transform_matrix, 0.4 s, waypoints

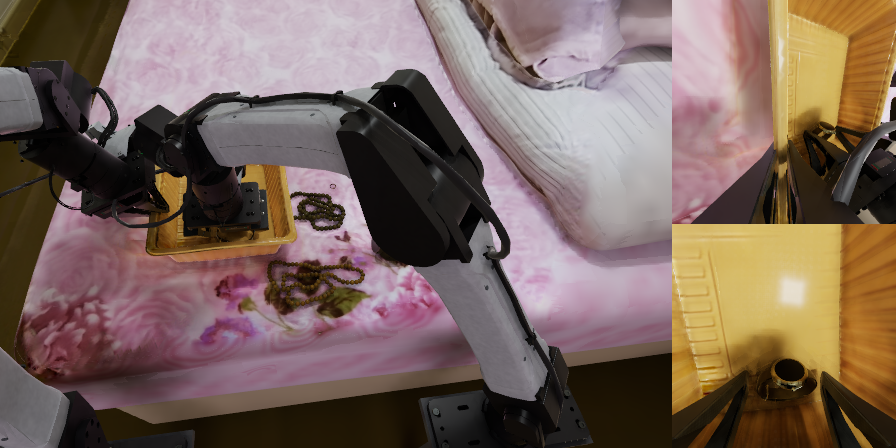R 328 100 38, 24 -1 -97, 1 -100 1, 75. L 346 206 79, 18 -39 -90, 7 -91 40, 11. Camera -69 21 561, 59 -14 -79, -14 -99 7
right matrix: 0.971 0.006 0.238 0.328 0.008 -1.000 -0.007 0.100 0.238 0.009 -0.971 0.038; gripper: 0.075
left matrix: 0.981 0.068 0.184 0.346 0.136 -0.912 -0.386 0.206 0.141 0.403 -0.904 0.079; gripper: 0.011

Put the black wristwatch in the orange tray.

right matrix: 0.922 0.060 0.383 0.324 0.004 -0.990 0.144 0.075 0.388 -0.131 -0.912 0.149
left gripper: 0.007
